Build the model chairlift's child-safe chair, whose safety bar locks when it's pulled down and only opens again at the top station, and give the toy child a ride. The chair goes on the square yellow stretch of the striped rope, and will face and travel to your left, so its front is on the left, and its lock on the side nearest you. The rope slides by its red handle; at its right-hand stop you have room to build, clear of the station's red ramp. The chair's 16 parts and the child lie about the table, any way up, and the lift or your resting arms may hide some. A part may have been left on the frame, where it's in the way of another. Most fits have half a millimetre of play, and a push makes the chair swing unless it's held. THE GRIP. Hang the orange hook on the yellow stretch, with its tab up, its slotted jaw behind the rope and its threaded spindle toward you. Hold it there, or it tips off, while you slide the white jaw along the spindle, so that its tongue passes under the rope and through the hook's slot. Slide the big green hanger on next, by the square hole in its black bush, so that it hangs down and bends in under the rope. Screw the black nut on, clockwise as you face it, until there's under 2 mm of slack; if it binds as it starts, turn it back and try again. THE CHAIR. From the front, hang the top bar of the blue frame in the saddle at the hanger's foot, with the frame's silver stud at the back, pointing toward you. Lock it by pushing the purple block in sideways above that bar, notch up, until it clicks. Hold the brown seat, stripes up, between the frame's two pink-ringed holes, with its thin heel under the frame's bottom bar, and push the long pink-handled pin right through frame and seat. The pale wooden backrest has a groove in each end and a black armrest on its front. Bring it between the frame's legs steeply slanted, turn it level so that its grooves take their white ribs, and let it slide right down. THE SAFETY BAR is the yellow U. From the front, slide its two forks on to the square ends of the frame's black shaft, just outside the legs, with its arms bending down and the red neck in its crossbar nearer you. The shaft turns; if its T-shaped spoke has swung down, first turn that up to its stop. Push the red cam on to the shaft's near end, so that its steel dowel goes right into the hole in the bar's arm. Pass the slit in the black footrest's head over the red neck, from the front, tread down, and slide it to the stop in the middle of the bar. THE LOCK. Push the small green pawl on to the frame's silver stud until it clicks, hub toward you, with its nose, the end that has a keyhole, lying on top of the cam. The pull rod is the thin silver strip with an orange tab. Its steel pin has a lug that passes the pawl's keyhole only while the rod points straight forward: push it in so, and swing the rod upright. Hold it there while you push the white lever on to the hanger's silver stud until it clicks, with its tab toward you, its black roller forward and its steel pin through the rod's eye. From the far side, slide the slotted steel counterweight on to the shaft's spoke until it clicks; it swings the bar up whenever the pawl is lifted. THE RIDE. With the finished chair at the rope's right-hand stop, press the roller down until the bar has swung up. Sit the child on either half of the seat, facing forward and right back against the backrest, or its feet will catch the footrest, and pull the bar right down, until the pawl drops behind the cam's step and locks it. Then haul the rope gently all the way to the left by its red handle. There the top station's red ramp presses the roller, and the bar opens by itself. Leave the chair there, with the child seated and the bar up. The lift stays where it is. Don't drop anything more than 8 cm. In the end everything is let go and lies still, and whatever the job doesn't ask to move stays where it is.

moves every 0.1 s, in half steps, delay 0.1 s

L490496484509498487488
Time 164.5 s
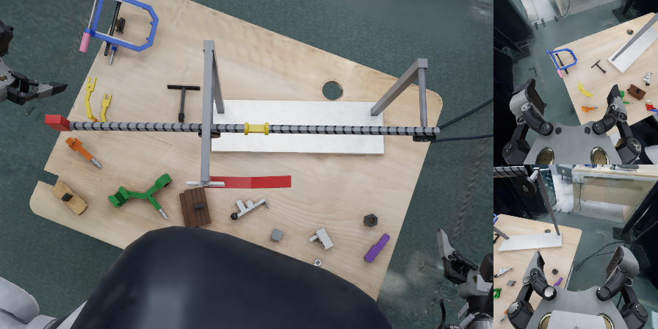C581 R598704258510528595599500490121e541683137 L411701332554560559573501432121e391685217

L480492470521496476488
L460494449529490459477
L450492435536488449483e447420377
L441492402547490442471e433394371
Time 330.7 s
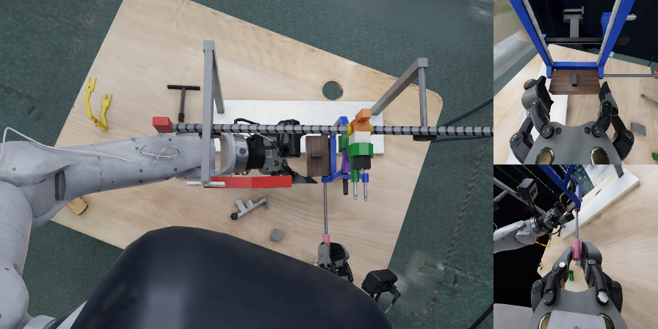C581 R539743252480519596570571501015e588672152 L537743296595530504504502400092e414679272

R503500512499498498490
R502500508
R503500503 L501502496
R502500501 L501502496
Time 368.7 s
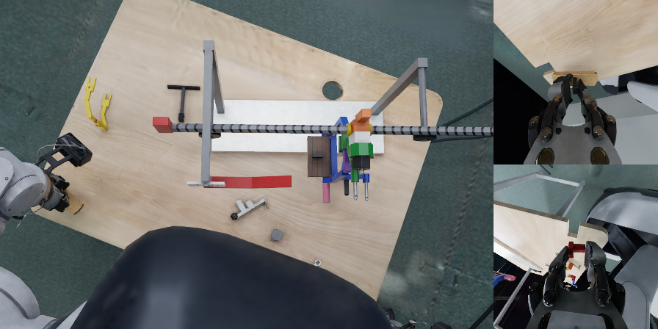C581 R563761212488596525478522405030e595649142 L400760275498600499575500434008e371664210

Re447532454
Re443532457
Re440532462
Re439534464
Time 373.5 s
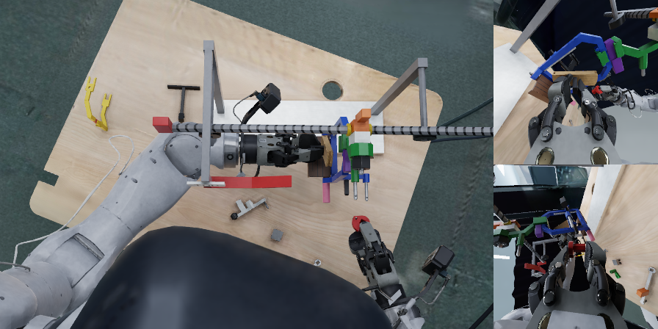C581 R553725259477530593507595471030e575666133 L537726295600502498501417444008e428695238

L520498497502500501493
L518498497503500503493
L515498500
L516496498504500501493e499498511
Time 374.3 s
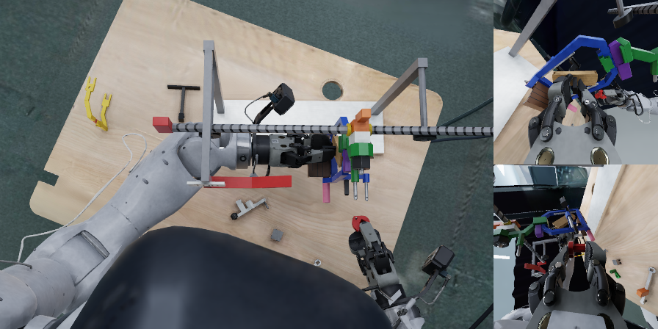C581 R553725259477530593507595471030e575666133 L542726294600505498503419441008e429695240

hold
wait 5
L501500502512500499493
L501500502524502496493
L500502500526502497493
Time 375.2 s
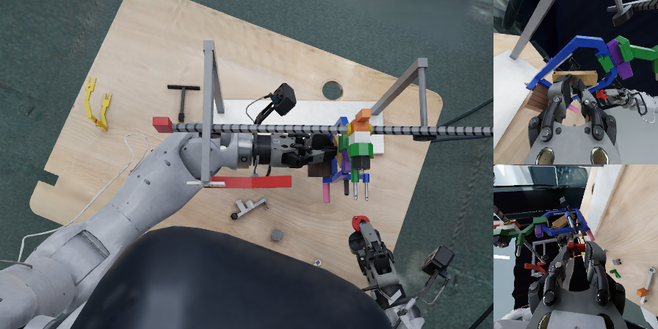C581 R553725259477530593507595471030e575666133 L543725295600504498501425434008e429695240

L500504500527500499493
L498502501527500499493e481498515
L498502499527500499493e476496519
L498506499530500503493
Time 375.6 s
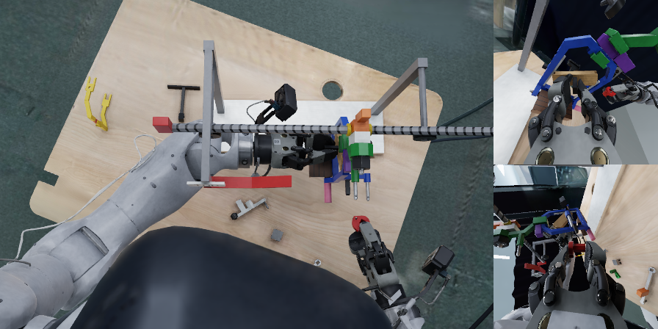C581 R553725259477530593507595471030e575666133 L543725295600503499501440420008e428695242

L499502498529500501493
L498500501516500500493
Le488498511
Le490498511
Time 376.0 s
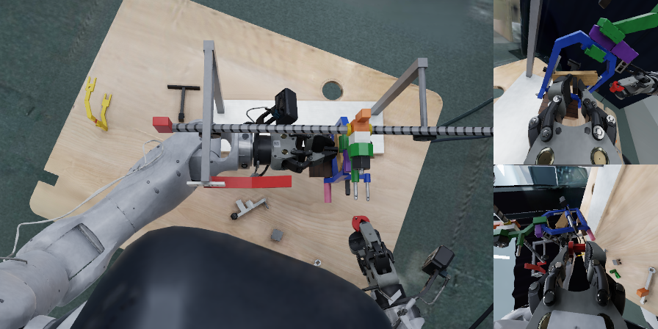C581 R553725259477530593507595471030e575666133 L543725295600504500502450413008e426694244

hold
hold
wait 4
L500504500514500498493
L500508500529500499493
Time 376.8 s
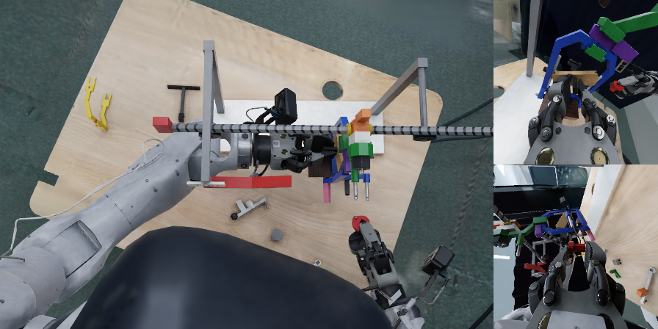C581 R553725259477530593507595471030e575666133 L543725295600503500501454411008e425694245

L499516498535500501493
L500518500535498501493e486492524
L499518498533500500493e487492528
L498520494535502501493
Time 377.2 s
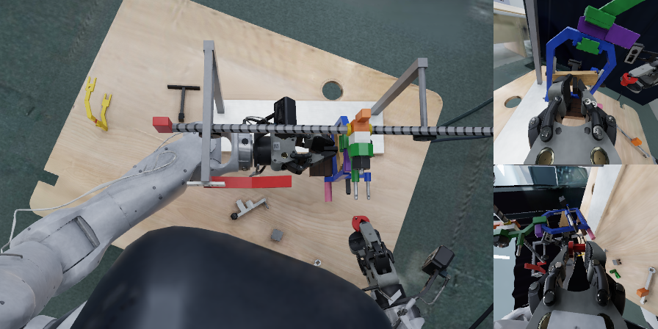C581 R553725259477530593507595471030e575666133 L543727295600502502502478402008e424693248

L499518496536502503493
L499518498536502503493
L500512500521500501514
L499508498504500501509
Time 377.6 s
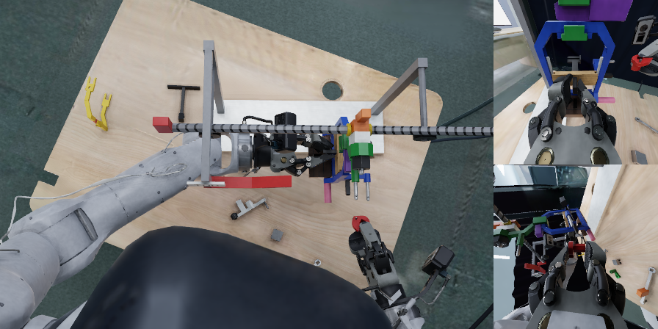C581 R553725259477530593507595471030e575666133 L543729295600502502502500400009e423692251

L499504498501500502507
L499504498
hold
L498504499
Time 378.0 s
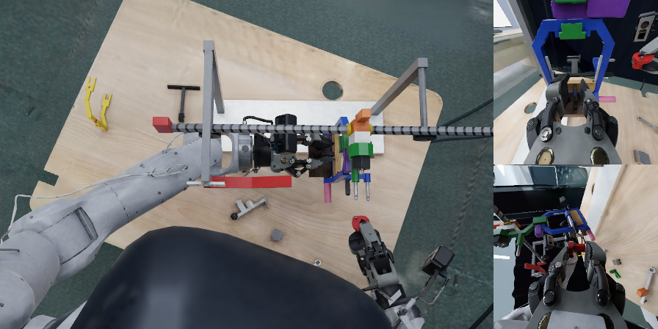C581 R553725259477530593507595471030e575666133 L543729295600502502502501400017e423692251

L498504499
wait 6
L480500501
L459500500
R487500505509494487490 L443500494482500501500
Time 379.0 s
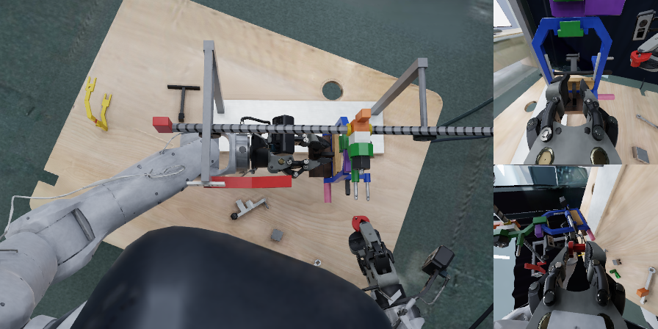C581 R553725259477530593507595471030e574667133 L539730295600503502502501400017e420692250

R473500509517490477490 L438496485464500503500
R454500514524486467490 L441492478447502504500
R443498519533484458490 L445490473435502505500
R431498522539480452490 L451490471429500506512
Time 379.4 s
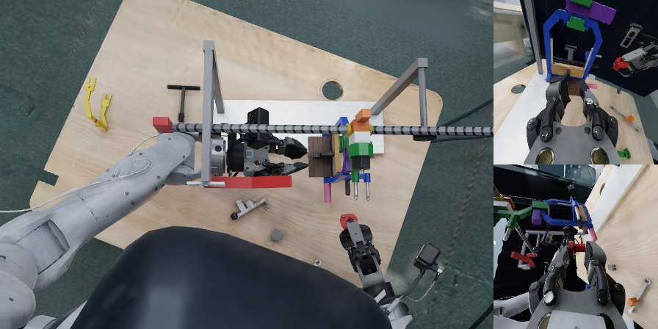C581 R545725261473519594533594490030e571672135 L528729290600507498501464407017e409691245

R426500526540478448490 L452488467430502508512e441484489
R424500526542478446490 L452486465430502510518e433474505
R425496528544478445490 L451488461429504514511
R429498527542478446490 L450484457429504514516
